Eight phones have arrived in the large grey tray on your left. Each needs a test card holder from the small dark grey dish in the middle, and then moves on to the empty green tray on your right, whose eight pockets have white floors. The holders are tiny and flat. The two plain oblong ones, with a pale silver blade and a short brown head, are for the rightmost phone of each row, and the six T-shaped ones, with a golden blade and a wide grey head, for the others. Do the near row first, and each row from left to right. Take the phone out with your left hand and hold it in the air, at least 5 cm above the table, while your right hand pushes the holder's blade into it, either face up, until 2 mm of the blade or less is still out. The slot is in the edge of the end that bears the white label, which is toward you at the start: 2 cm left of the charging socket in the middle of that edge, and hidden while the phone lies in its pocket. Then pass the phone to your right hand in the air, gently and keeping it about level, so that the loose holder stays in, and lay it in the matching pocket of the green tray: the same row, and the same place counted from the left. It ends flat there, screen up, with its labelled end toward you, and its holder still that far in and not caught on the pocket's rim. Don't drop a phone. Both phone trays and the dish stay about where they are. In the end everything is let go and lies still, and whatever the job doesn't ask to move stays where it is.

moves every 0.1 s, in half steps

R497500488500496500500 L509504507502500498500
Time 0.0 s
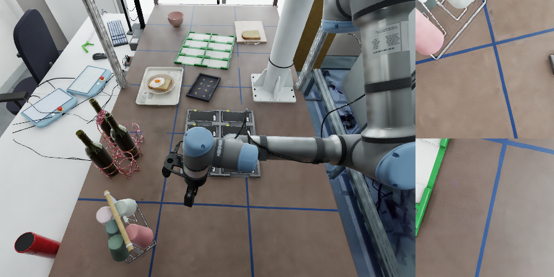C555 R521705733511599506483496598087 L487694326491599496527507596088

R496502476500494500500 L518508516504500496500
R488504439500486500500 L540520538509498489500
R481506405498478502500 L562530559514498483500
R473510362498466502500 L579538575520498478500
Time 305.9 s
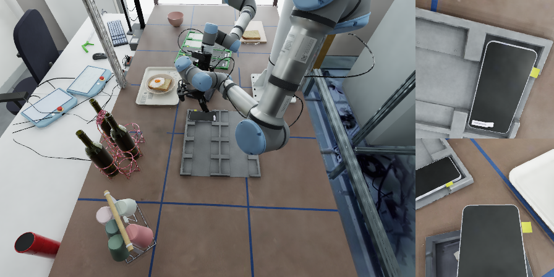C555 R488734531476589461417502555076 L499728465532595504486500599088

R487500730498562502490 L513508505500552498500
R487500730498562502490 L508504503500530498500
R487500728500562502490 L504502502500516500500
R487500728500560504490 L504502500500508500500
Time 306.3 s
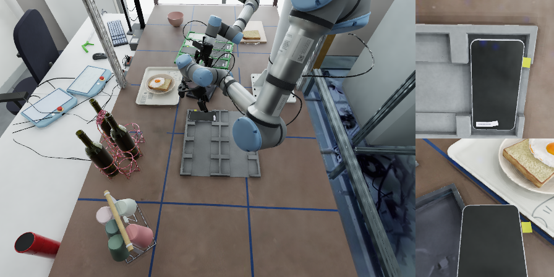C555 R487735559467589468434502575076 L500729466532595499503500600088

R487500728500560504490
R487500728500560504490
R487500728500562504490
R487500728500562504490
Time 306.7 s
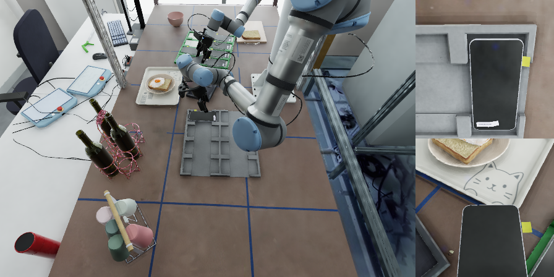C555 R485735587459589478455501589076 L500729466532595498505500600088

R487500728500562504490
R487500728500562504490
R487500730500560504490
R487500730500560504490
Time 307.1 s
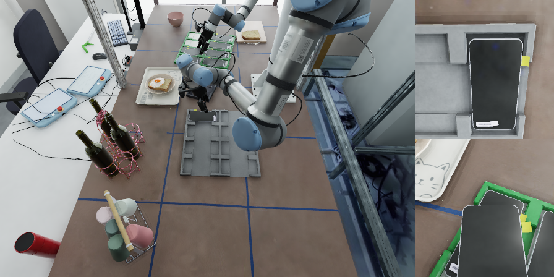C555 R484736615455588490479501598076 L500729466532595498505500600088

R489500722500558504490
R490502716500558504490
R490504696500552502490
R490508678500548502490
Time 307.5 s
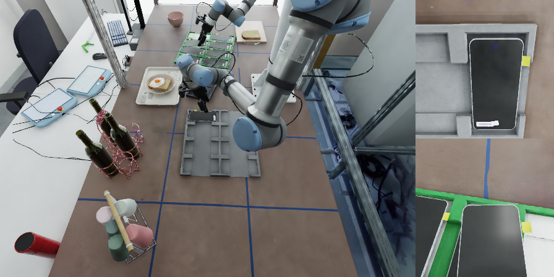C555 R483737641453588501503501600076 L500729466532595498504500600088

R492518647502540502490
R495526621502532502490
R498530583502522502490
R497530555500514502490
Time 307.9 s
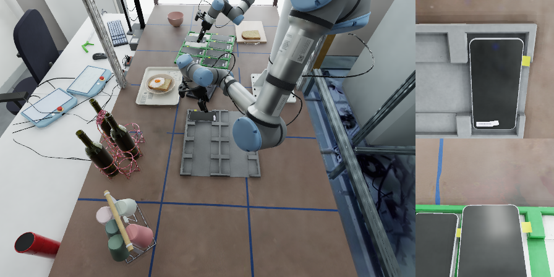C555 R482739656453588508517500598076 L500729466532595498504500600088

R497522530500508502490
R498514516
R497506508
R498502504
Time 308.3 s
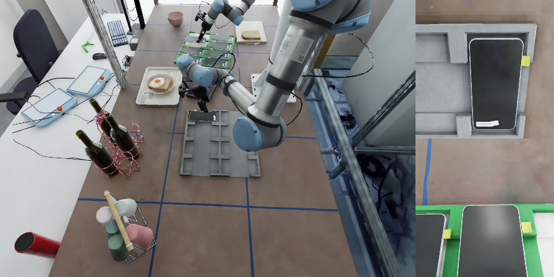C555 R482742659453588509520501598076 L500729466532595498504500600088

hold
hold
hold
hold
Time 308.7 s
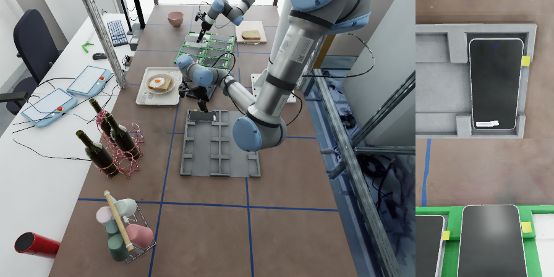C555 R482742659453588509520500598076 L500729466532595498504500600088

hold
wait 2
R500508498 L490514501
R500514498 L484526501
R498528500498500500490 L464562503
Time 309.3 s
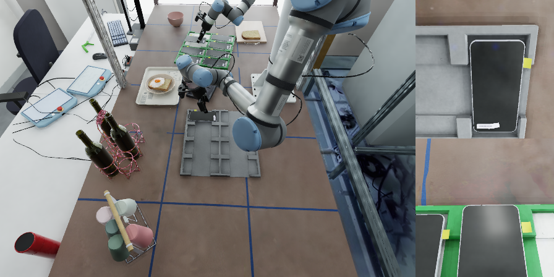C555 R482742659453588509520500598076 L499731466532595498504500600088

R496540500496500500490 L448590505500500502500
R496542500 L450606505
R498538500 L458612504
R498532498 L474596504
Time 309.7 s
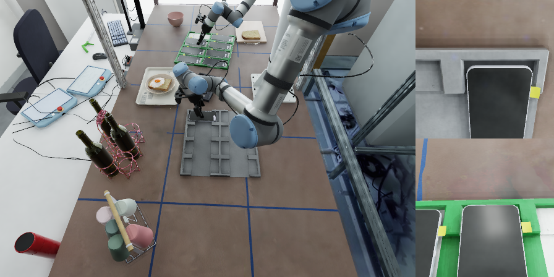C555 R482747659453588508520502598076 L494742466532595498504500600088

R498526498 L486578503
R498518498 L494552503
R498510500 L498532504
R500506500 L500516504
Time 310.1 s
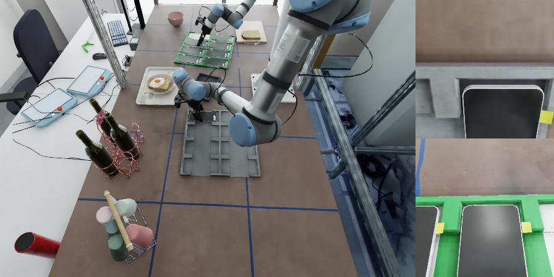C555 R482749659453588508520502598076 L492749466531595498504500600088

L502508504
R500502500500500500514 L502504504500500500460
R500502500500500500512 L502502504500500500460
R500500500500500500512 L502502504500500500460
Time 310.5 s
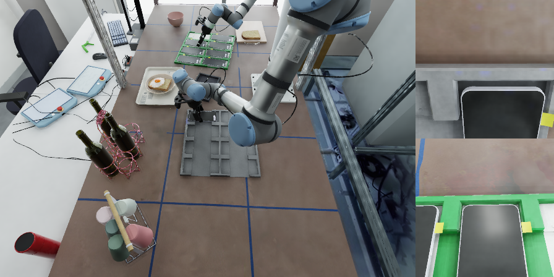C555 R482750659453588508520502598076 L492750466531595498504501600082

R500500500500500500512
R500500500500500500511 L502500502500500500460
L500500502500500500460
L500500500500500500460
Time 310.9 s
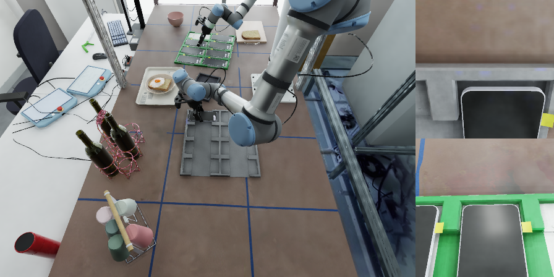C555 R482750659453588508520502598088 L492750466531595498504501600076

R500486500 L500488500
R500474500 L500478500
R499442494500496500500 L500442500
R501414488 L500410500500496500490
R504412459500484496500 L498394496500478500490
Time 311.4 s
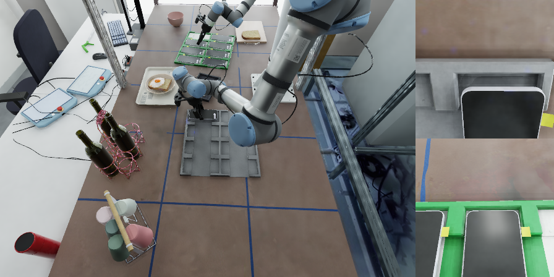C555 R482746659452587508519502598088 L492747467531595498504501600076

R506416435499476492500 L500388496500460500490
R510440391499460488460 L498412496500426498490
R513460356499448484460 L498436496500400498490
R516476326500438482460 L497462494502374496490
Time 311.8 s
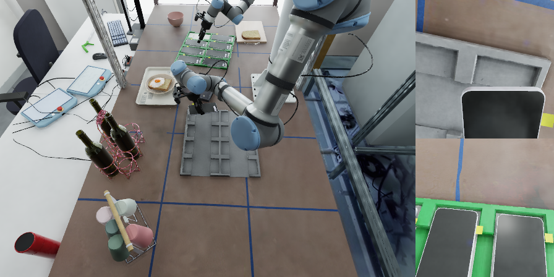C555 R482737650455589502508502600088 L492735467531595505483501599076

R518486307502432480490 L495478494502356496490
R521492295504428480460 L495486494504348496490
R523494291504426480460 L495490494504342496490
R522494287506426479466 L495492494504348496490
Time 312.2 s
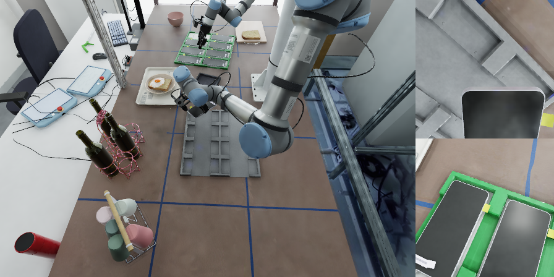C555 R484735623464593490476501597042 L491733466523595522430501571076

R524496287506424479466 L495492494506354497490
R524498289510424481477 L498494496506370497490
R524498289510424481492 L498494496506388497490
R524496289512424483500 L498494496506414499490
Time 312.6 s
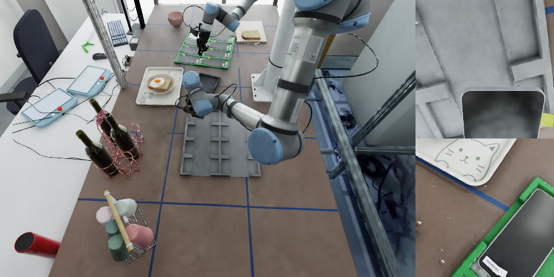C555 R487735598476596484447500585013 L491733466509594532403501526076

R523496291512424483500 L500494498504440500490
R523496291515424485500 L500496498502464500490
R523496291517424484500 L500496498502480500490
R523496291517424486500 L500498498500490500490
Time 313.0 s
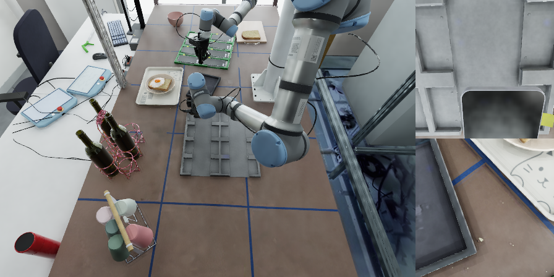C555 R489735573487598484423500564013 L491732466503594535400501507076

R524496289517424488500
R525496291519424490500
R525496291519424492500
R523496295519426492500
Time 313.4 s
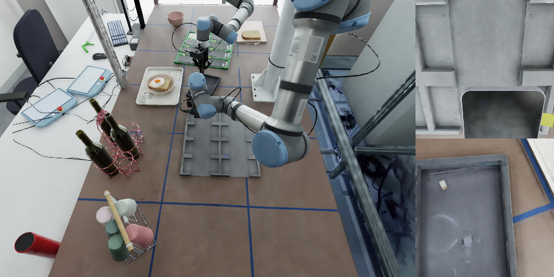C555 R491735547495599489407499536013 L491732465502594535400501505076

R521496297520428494500
R517500318518434496500
R517504336516440499500
R512526374514454499500
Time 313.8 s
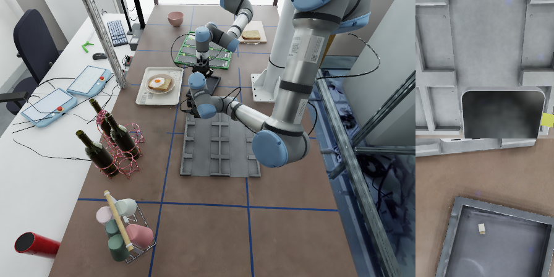C555 R493735525499600496400499509013 L491732465502594535400501505076

R511546405510464499500
R506552439506478499500
R505552463504486500500
R502536480502492500500
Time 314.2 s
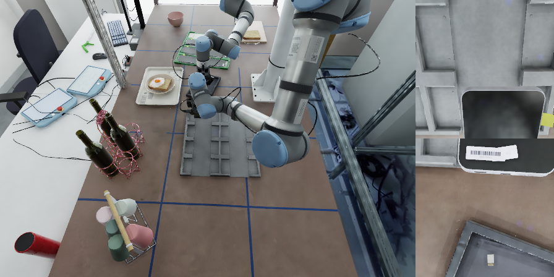C555 R494740516500600500400500497013 L491732465502594535400501505076

R501524490
R502512496
R502506498
hold
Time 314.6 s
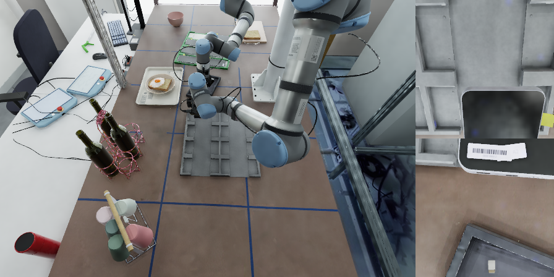C555 R494743515500600500400500496013 L491732465502594535400501505076

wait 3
R498512498
R498524498
R498532500
R498536500
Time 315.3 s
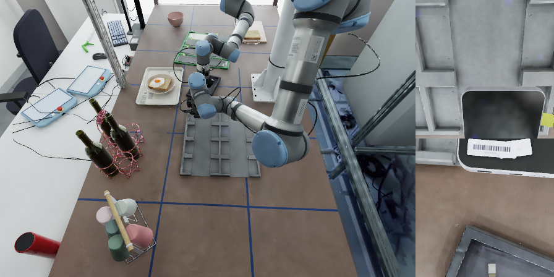C555 R494744515500600500400500495013 L491732465502594535400501505076

R500530500
R500524500
R500516500
R500510500
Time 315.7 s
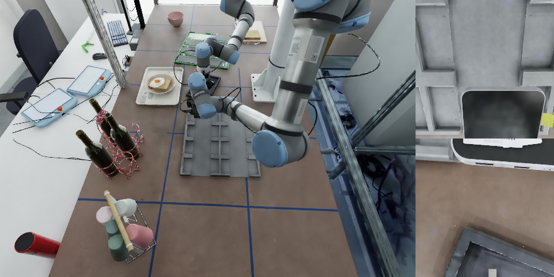C555 R494748515500600500400500495013 L491732465502594535400501505076

R500504500
hold
hold
hold
hold
R498500500
hold
R498500502
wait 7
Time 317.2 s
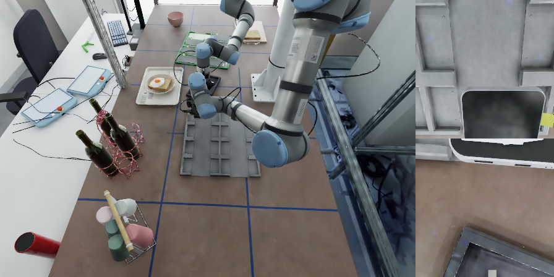C555 R494749515500600500400500496013 L491732465502594535400501505076

hold
hold
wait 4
R502500500500502500493
R502500500500502500493
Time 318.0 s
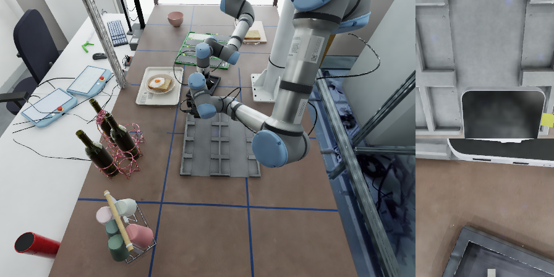C555 R494749515500600500400500496013 L491732465502594535400501505076

R502500500500502500493
hold
hold
hold
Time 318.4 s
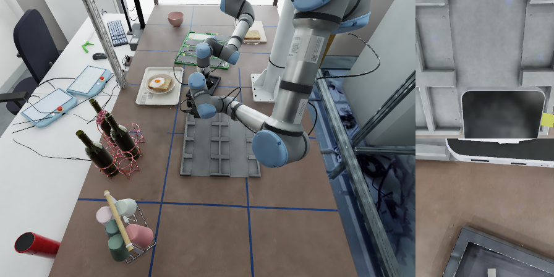C555 R494749515500600500400500497006 L491732465502594535400501505076

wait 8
R498490500
R498480500
R501450490
R502424482500502500500
R510406455500508500500
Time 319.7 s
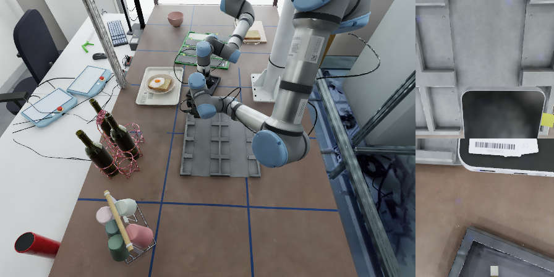C555 R495744515500600500400500496006 L491732465502594535400501505076

R513394426498512500500
R516400414498514498500
R518412410498514498500
R517436424500510498500
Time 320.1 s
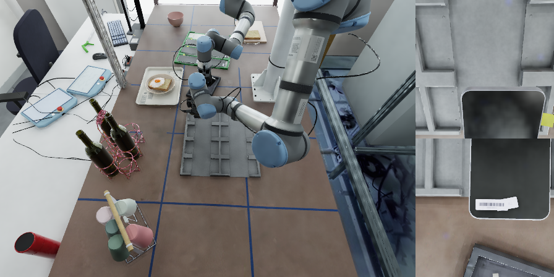C555 R496733506500600500400500502006 L491732465502594535400501505076

R510458439500508498500
R506478455
R503488466
R501494472
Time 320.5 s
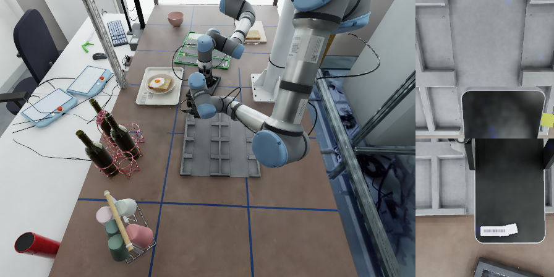C555 R497729500501600500400501504006 L491732465502594535400501505076

R500496476
R500498482
R499498488
R499498492
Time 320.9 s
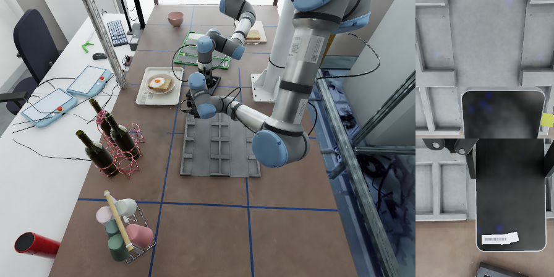C555 R498729498501600500400501504006 L491732465502594535400501505076

R497498494
R498498496
hold
hold
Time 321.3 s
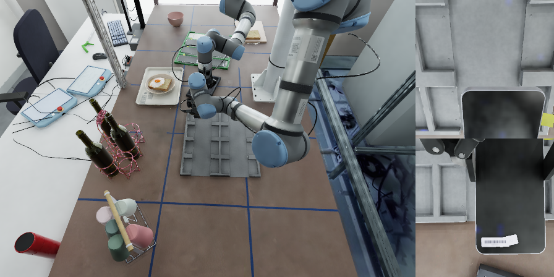C555 R497729497501600500400501504006 L491732465502594535400501505076

hold
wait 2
R501500512500500500507
R500500524500500500507
R498510546500498502507
